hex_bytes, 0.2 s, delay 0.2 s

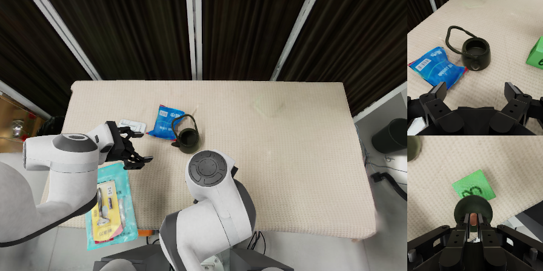R 3 728 96, 0 100 -1, 84 0 -54, 10. L -199 737 253, 64 71 30, 43 0 -90, 85. Camera 873, -1 93 37, 100 1 0

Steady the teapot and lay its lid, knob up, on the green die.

894804854800800800FF5800800800800800800004
